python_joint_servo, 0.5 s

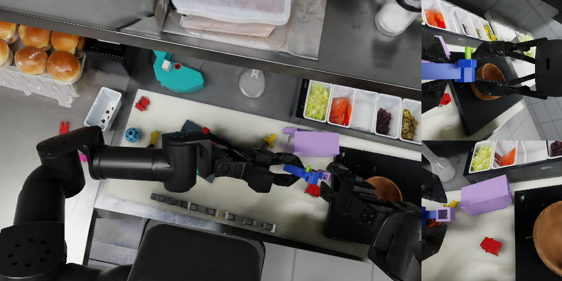R joints 17 -120 16 -143 139 -21 1, 345 -276 201, 41 26 -87, -91 5 -42, 34. L joints -46 29 -78 -116 14 30 -15, 342 -205 203, 18 -87 -46, -91 4 -42, 23. Camera 153 -9 1110, 23 6 -97, 23 -97 0
right.servo_j([0.293, -2.093, 0.277, -2.489, 2.429, -0.368, 0.024])
right.gripper.move(0.034)
left.servo_j([-0.796, 0.510, -1.362, -2.029, 0.241, 0.522, -0.262])
left.gripper.move(0.023)

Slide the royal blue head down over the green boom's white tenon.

right.servo_j([0.105, -2.200, 0.443, -2.541, 2.401, -0.270, 0.012])
right.gripper.move(0.035)
left.gripper.move(0.009)
